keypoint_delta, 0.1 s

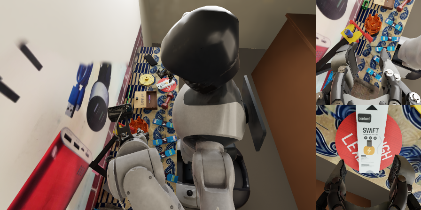R 79 977 954, -18 98 -8, -52 -3 85, 80. L -89 509 236, -20 71 68, 96 0 28, 36. Camera 1055, 0 82 57, 100 0 0

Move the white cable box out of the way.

R499502506504498493503501503 L500500500504501502496500499
